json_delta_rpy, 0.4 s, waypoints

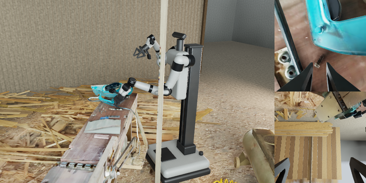R 282 -252 372, 80 0 -60, -1 100 -2, 89. L 530 -26 27, 23 -46 -86, -79 -60 12, 21. Camera 982 1775 818, -31 -89 -34, -94 33 0

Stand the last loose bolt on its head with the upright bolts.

{"left": {"position": {"x": 2.7, "y": -2.0, "z": -12.3}, "rotation": {"roll": 0.2, "pitch": 0.2, "yaw": 0.0}, "grip": 0.24}}
